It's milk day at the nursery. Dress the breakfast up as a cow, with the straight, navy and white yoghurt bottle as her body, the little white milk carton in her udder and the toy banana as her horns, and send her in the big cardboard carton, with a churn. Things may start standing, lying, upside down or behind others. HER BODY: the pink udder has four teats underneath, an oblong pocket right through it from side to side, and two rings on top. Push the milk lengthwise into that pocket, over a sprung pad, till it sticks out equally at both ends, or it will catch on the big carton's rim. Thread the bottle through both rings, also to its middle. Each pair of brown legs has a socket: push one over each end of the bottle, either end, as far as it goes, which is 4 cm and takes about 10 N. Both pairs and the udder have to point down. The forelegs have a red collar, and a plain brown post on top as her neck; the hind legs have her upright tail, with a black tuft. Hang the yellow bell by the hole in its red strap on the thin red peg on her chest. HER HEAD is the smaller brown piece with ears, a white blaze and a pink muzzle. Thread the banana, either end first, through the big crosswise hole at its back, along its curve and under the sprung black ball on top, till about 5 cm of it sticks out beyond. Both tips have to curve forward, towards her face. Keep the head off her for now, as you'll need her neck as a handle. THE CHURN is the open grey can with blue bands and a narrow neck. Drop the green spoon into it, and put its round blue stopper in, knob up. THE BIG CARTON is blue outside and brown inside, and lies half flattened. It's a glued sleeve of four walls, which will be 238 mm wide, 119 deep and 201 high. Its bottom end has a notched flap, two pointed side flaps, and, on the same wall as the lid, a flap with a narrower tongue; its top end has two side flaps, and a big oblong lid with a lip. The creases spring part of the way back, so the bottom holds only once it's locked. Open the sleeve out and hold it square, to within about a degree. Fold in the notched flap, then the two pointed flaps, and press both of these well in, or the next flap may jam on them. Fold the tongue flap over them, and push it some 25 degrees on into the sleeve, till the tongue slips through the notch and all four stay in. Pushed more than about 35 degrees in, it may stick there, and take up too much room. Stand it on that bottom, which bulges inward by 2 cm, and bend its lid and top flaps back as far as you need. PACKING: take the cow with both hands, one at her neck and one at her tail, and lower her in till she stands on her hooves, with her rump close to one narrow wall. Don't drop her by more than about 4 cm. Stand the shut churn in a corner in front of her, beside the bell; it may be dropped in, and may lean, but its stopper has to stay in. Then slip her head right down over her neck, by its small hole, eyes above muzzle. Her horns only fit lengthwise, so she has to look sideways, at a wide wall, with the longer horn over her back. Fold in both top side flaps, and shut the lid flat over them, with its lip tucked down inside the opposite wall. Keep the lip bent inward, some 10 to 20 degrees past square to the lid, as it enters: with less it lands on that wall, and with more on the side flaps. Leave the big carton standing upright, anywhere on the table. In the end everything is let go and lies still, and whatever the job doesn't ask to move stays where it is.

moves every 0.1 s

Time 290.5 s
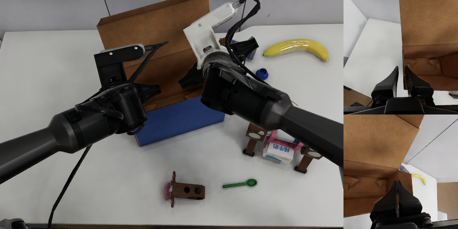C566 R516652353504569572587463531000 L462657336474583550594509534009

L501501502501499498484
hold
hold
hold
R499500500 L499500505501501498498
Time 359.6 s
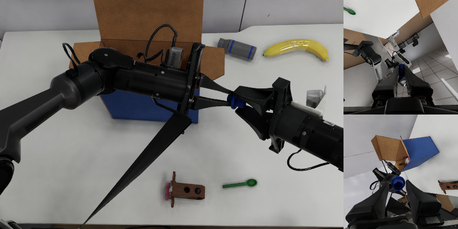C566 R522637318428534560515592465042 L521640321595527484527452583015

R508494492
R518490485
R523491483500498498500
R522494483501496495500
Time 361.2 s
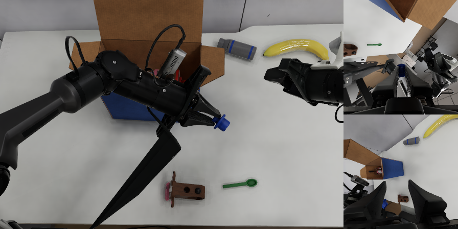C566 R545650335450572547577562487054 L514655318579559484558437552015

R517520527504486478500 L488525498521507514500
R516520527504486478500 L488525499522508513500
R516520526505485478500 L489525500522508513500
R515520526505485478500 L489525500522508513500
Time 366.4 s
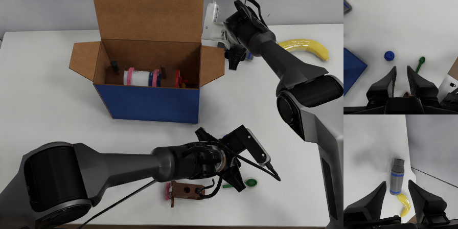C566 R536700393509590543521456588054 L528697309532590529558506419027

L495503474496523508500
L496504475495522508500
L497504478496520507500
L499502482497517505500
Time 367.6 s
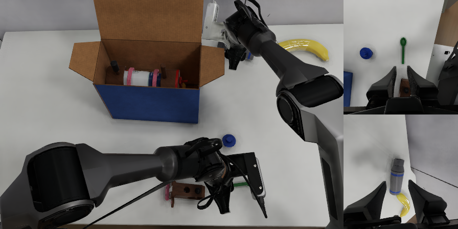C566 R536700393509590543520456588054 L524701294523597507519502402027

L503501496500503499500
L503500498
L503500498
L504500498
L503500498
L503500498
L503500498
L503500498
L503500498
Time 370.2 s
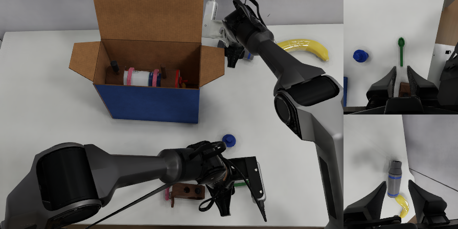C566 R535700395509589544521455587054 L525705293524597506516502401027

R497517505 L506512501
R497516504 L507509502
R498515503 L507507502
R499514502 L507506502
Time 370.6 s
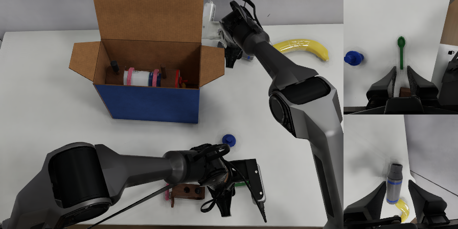C566 R535705397510590543520456587054 L526710293523597506516502401027

R499511501 L506503501
R499511501 L505502501
R499511501 L506502501
R500510501 L505501501
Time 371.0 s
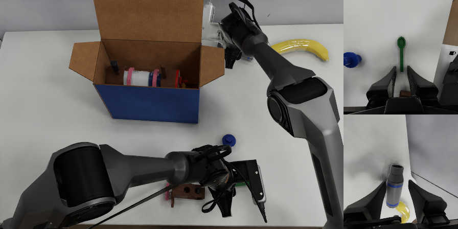C566 R534706398510590543519456588054 L527711293523597506516502401027

R500511501 L505502501
R500512502 L505502501
R499511502 L505501501
R499508501498501502492 L504500501500501499492
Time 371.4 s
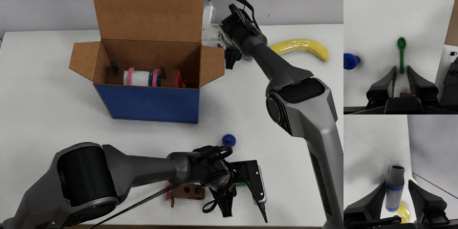C566 R535709399510590543519456588053 L527713293524597506516502401026

R498506499498501502492 L504499501500501500492
R499505498498501502485 L503499501500501500486
R499505498499500501485 L502499501500500500488
R499505499499500501485 L500499500500500500490
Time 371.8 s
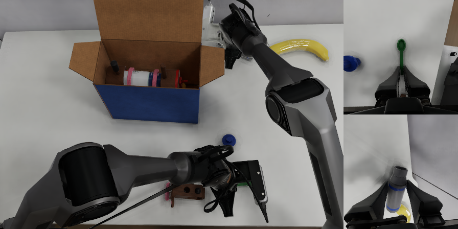C566 R535709399509590542520457588044 L528713293524597506515502401008

R499505499499501501492 L500499500500500500493
R499505499499501501492 L500499500500500500494
R499505499499501501492 L500499500500500500495
R499505498 L500499500500500500495
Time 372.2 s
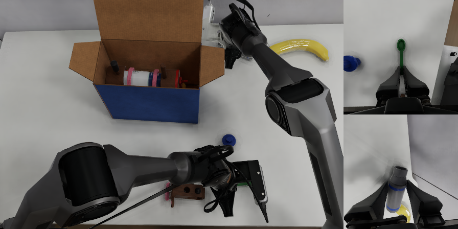C566 R535709399509590542520457588044 L528713293524597506515502401007

R499505498
R499505498
R499505498
R499505498
R499505498
R499505498
R499504498
R499504499
R500504499
R500504499
R500504499
R500504499
R500504499
R500504499
R500504499
R500504499
R501498496 L500488500
R503492493 L499477500
R504488490 L494466505503504500494
R504485489499499500490 L490460509506508499494
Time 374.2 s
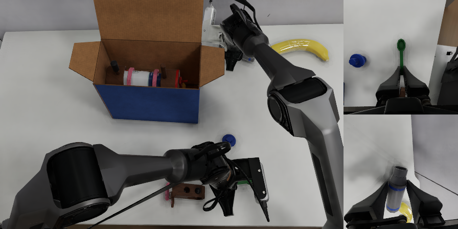C566 R535709396510591540520459589044 L528705293525597506514502401007

R503484493 L489465511507509499494
R505484489499498501490 L483467514509510499494
R506484483498497503490 L479469516510511500494
R507484480497496503490 L478468516510512500494
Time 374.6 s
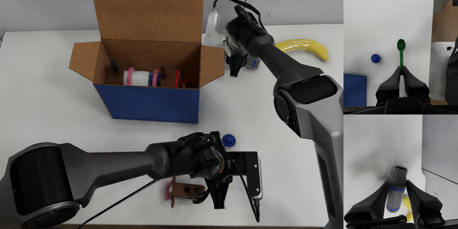C566 R538709389509594534520465592044 L524693297530595511503511401007

R508485478496496504490 L477467517511513501494
R508486476496495504490 L476466518512513502494
R507487477496495504490 L478470517511512503494
R509488474495495504490 L477471517512512505494
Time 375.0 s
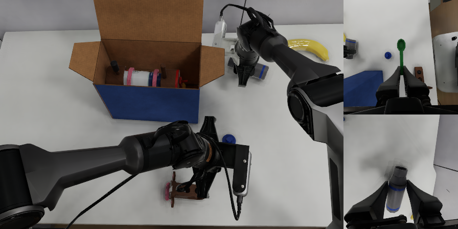C566 R541708379504597525519475595044 L519681301532593518489523403007

R512489470494495505490 L475471518514513507494
R511489477496496504490 L479478515512510507494
R513490476496496504490 L479478516512509508494
R515490474495496504490 L478478516513509508494
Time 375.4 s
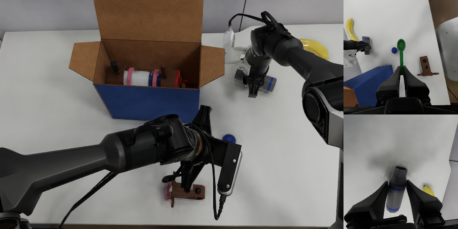C566 R545708368499599515517485597044 L512673305529592526476533409007

R513491477495495504490 L481479515512508507494
R515492475495495504490 L482477517513508507494
R517492470493495504490 L481476517514509508494
R516493472494495503490 L483478515513508507494
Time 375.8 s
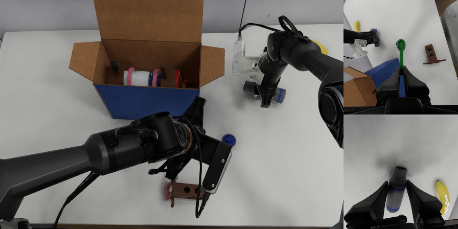C566 R550708358494600507514494599044 L506666309526590535464543417007

R517493470493495503490 L483475515513508507494
R518494467492495504490 L483474516514509508494
R516494469492495503490 L485477514513508507494
R516495469492495503490 L483473515515509508494
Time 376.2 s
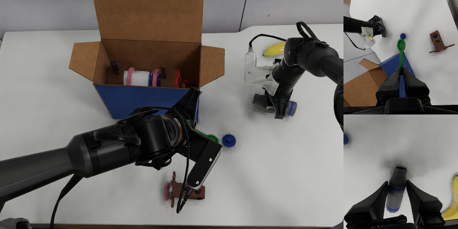C566 R556708348490599497511504599044 L501659313523586545454550427007

R517495467492495503490 L481469517516511509494
R513498474494496503490 L477466519518512510494
R508501484496497502490 L476465520519513511494
R503503493 L475465521519512511494
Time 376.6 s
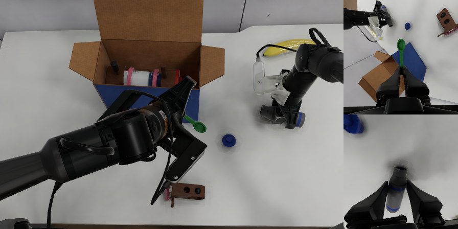C566 R559709341487599490508511599044 L495648318524579557440558445007

R500505497 L473467521519512512494
R500504498500498500517 L472468520519511513494
R500502499501498500517 L472468520519511513494
R500501499501498500512 L472468521519511512494
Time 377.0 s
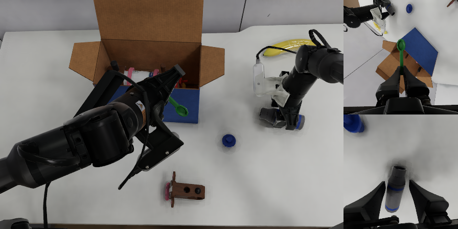C566 R559710340487599489508512599059 L487637324525569568427560466007

L473468521519512512494
R500501500502502497500 L476469520518512511494
R501502500503505494500 L481471517517511510494
R502502500504507493500 L485476514514509508494
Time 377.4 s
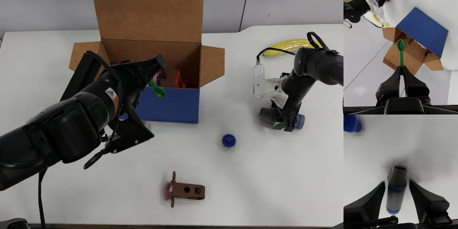C566 R560711340488599490511511599060 L480629329527560575419556484007

R501501501504505492500 L488481512512508507494
R501498502504504493500 L490484511510506506494
R501497503504503494500 L492487509508505505494
R501497503504502495500 L494489508507504504494
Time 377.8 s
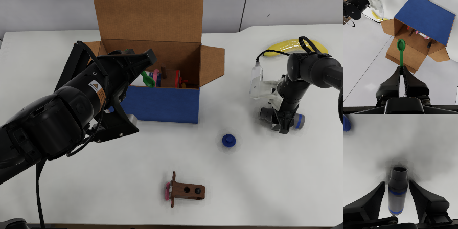C566 R560712339495600493519508598060 L476623332530553579415552497007

R501497503504501496500 L495491507506504503494
R501496502503501496500 L495491507506504503494
R501496502503501497500 L495492506506504503494
R501496502503501497500 L496494505505503502494
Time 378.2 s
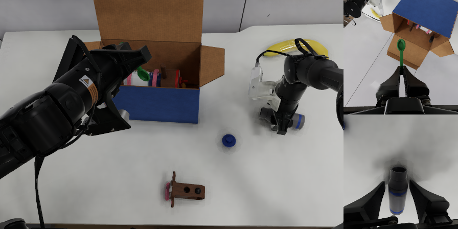C566 R560712339498600494522506597060 L474620334531550581413550503007

R501497503504503494500 L498497504503502501494
R501498503506507490500 L499499503
R501498503505505492500 L500499503
R501497503504503495500 L500500502
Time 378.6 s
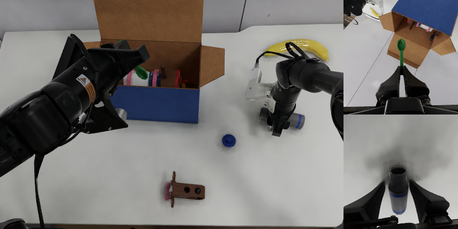C566 R561713339506600497529501596060 L474620334532549581413549504007

R501496503503499498500 L500500502
R501496503502499499500
R501496503502498499500
R501495503502498499500
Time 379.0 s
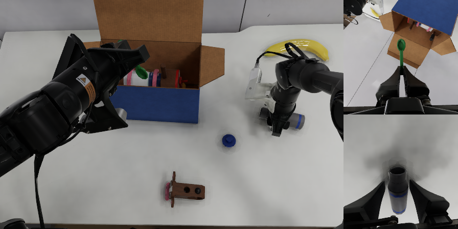C566 R561713339506600497529501596060 L474620334532549581413549505007

R500495503
R500495503
R500495503
R500495503
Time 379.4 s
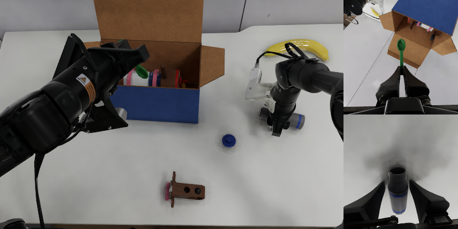C566 R561713339506600497529501596060 L474620335532548581413550505007

R501496503
R500496503
R500497502
R500498501
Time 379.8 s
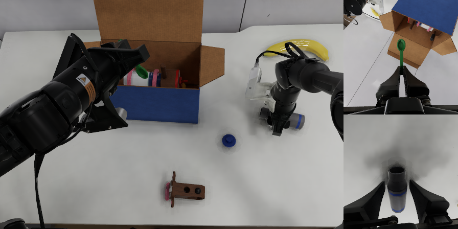C566 R561712340507600498528500596060 L474620335532548581413550505007

R500498501
R500498501
hold
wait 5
R500500500500500500492
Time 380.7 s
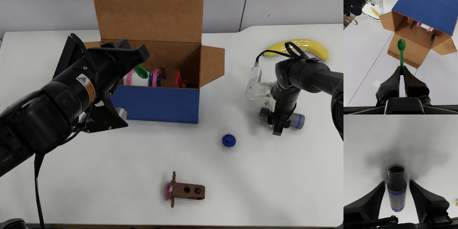C566 R561712340507600499528499596058 L474620335532548581413550505007

R500500501500500500492
R500500501500500500489
R500500501500500500492
hold
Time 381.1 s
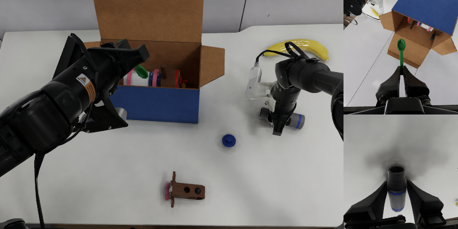C566 R561712340507600499528499596046 L474620335532548581413550505007

hold
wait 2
R500500500500500500492
R500500500500500500492
R500500500500500500485
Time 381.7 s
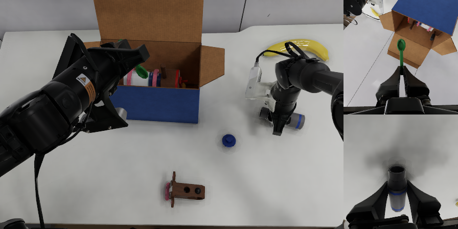C566 R561712340507600499528499596040 L474620335532548581413550505007

R500500500500500500485
R500500500500500500492
R500500500501500500492
R499488500500500500492
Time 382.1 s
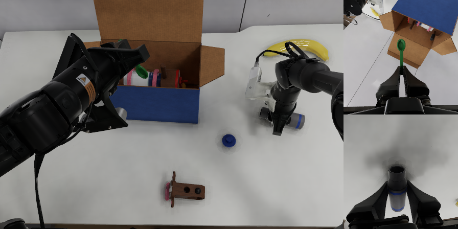C566 R561712340507600499528499596040 L474620335532548581413550505007

R499476499
R491468493501502505490
R483464485501505509490
R479469481500505511490
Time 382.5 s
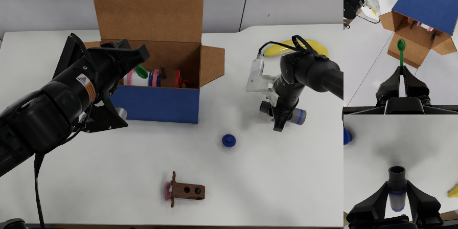C566 R558702340503600503531497595040 L474620335532548581413550505007

R475472476499506512490
R473473474498505513490
R471472473499506514490
R478481479499504511490
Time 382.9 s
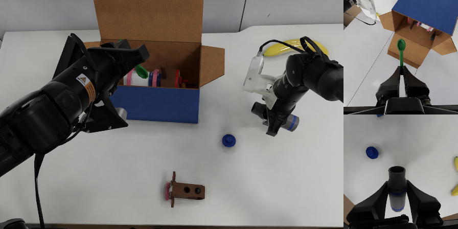C566 R551694334491600504536499593040 L474620335532548581413550505007

R478481479499503512490
R475478478499503513490
R470473476499503515490
R477481482498503512490
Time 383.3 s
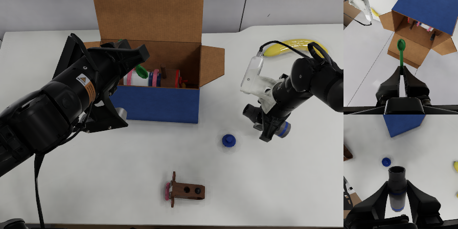C566 R542686328477597507540503591040 L474620335532548581413550505007

R477481482498502512490 L502498499
R474478480499502514490 L504497499
R470474478499502516490 L505496498
R467471478499501518490 L506495498
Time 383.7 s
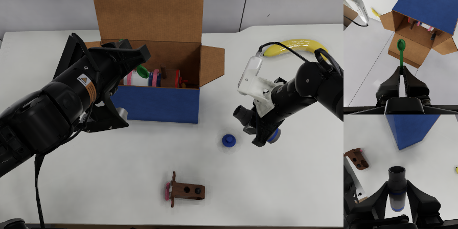C566 R534679323464593508542508590040 L475619334533548581413549506007

R466470479499500518490 L506495498
R467471481499499517490 L505495498
R466470483499499518490 L505495498
R465469485499498519490 L506495498
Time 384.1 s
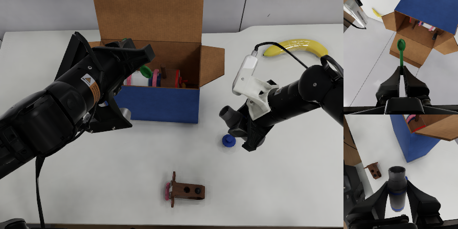C566 R524670319448585510540515590040 L476618334533548581413549506007

R467470487500498518490 L506495498
R466469490500496518490 L506495498
R465467492500496518490 L506496498
R466467495500495517490 L505496498
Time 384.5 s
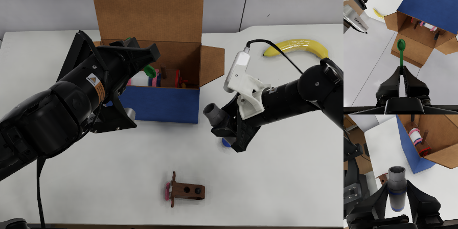C566 R514661317434574509535520591040 L478617333533548581413549506007

R464466501502494517490 L505497498
R463467505502494517490 L506498499
R463471506502494517490 L506498499
R474480504500495512490 L504499499
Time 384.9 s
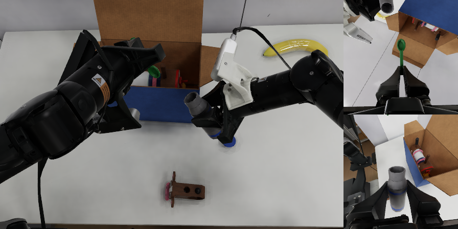C566 R503652319422562508527522594040 L480617333533548581413549506007

R477484505500495510490 L504500499
R479486506500495509490 L504500499
R479487506500495508490 L505501499
R482488504500496507490 L504500499
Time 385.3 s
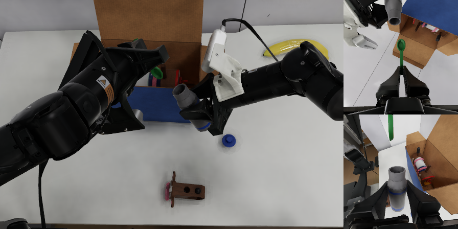C566 R497649322418557506522522595040 L481617333533548581413549506007

R488491501500497505490 L504502499
R493494499499498504490 L505503498
R495495498499498503490 L505505497
R496495498499498503490 L505508497
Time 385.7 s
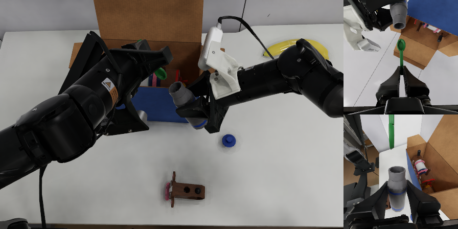C566 R496649323417555505521522595040 L483617332533547582413550506007

R496495498499499503490 L503508497
R496495498499499503490 L503509497
R496496499499499503490 L504510496
R496496499499499503490 L503509497
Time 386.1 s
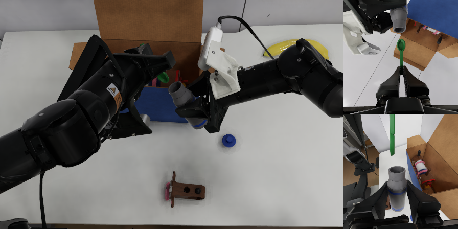C566 R495648323417555505520522595040 L484619331533547582413550506007

R496496499499499503490 L502507498
R497497498 L502504498
R497497498 L502503498
R497497498 L502503498
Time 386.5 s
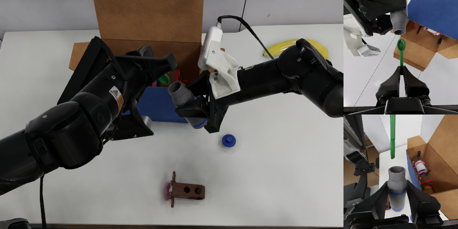C566 R495648323416555505520522596040 L484620331533547582413550506007

R497497498 L501503499
R497497498 L500503499
R498498498 L500503500
R498499499 L499502500
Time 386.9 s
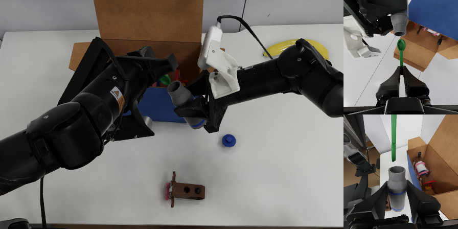C566 R495647322416553505520523595040 L484620331533547582413550506007

L499502499
L499502499
L500502500
L499502500
L499502499
L499502499
L499502500
L499502500
L500502501
L501502502498499501494
L502502503
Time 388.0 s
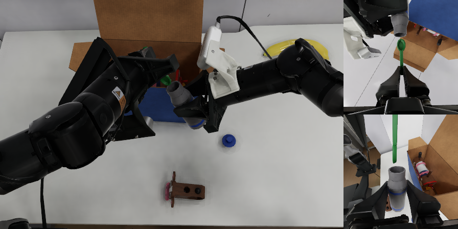C566 R494647322415553504519523595040 L485621331533548581413549506007

L502501504498500501494
L502500503
L502500503
L503502501
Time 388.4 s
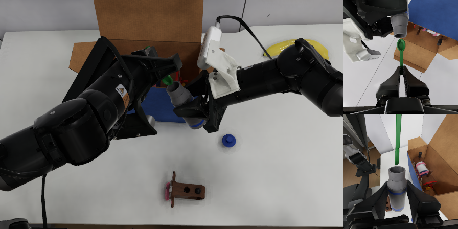C566 R494647322415553504519523595040 L486622332532549581412547506007

L504505499
L505507497
L506510497
L507511495
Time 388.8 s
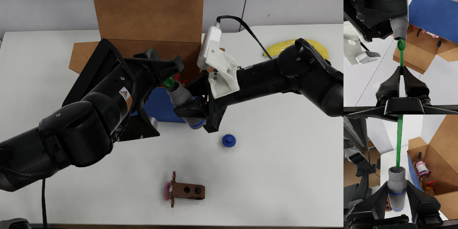C566 R494647322415553504519523595040 L486624331531550581412548504007

L508511495
L508511495
L508510495500501500494
L508511495
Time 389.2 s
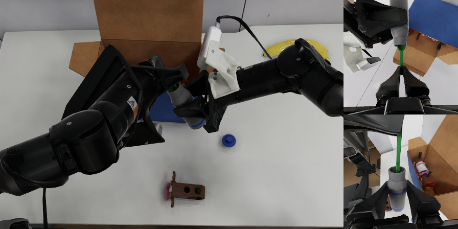C566 R494647322415553504519523595040 L488627330531550581412548505007

L508511495
L506508496
L505507496
L505507496
